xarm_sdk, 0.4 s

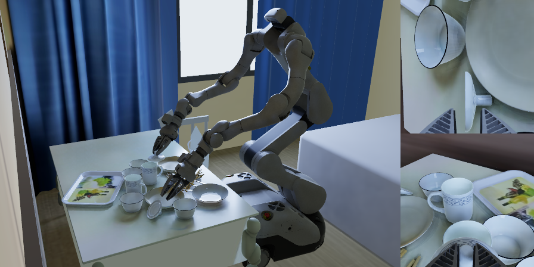R 639 -108 153, 65 52 -55, 62 -78 0, 16. L 689 255 91, 70 7 -71, -71 -6 -71, 28. Camera 1076 1743 947, -33 -88 -34, -94 35 0
right.set_servo_cartesian([639.3, -108.2, 152.9, -179.9, -56.7, 38.3])
right.set_gripper_position(111)
left.set_servo_cartesian([688.7, 254.7, 90.7, -135.1, 0.4, -84.6])
left.set_gripper_position(195)

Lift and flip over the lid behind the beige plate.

right.set_servo_cartesian([686.2, -74.3, 149.8, -180.7, -57.0, 38.5])
right.set_gripper_position(0)
left.set_servo_cartesian([714.2, 256.1, 63.6, -135.3, 0.1, -84.5])
left.set_gripper_position(211)
